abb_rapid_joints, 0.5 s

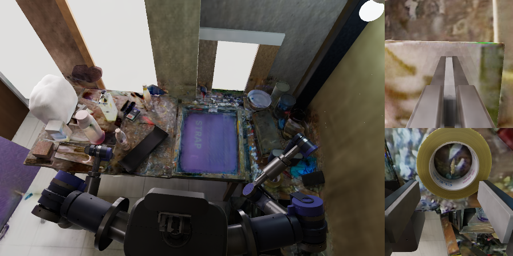R joints 129 -95 -40 -106 -44 129 -53, 400 -508 134, -12 0 -99, 0 -100 0, 52. L joints 83 93 -102 -107 14 92 5, 434 563 22, 35 18 -92, -7 -97 -22, 0. Camera -150 -40 1371, 53 4 -85, 10 -100 2
T_ROB_R: MoveAbsJ [128.8,-95.3,-39.6,-106.3,-44.1,128.5,-52.9], vmax, fine, tool0;
T_ROB_R: g_MoveTo 52.1;
T_ROB_L: MoveAbsJ [83.4,92.6,-101.5,-106.6,13.8,92.4,5.0], vmax, fine, tool0;
T_ROB_L: g_MoveTo 0.0;

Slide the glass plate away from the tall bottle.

T_ROB_R: MoveAbsJ [128.5,-95.5,-39.4,-106.1,-44.0,128.5,-52.9], vmax, fine, tool0;
T_ROB_L: MoveAbsJ [84.2,92.6,-98.3,-107.5,16.6,98.3,5.9], vmax, fine, tool0;
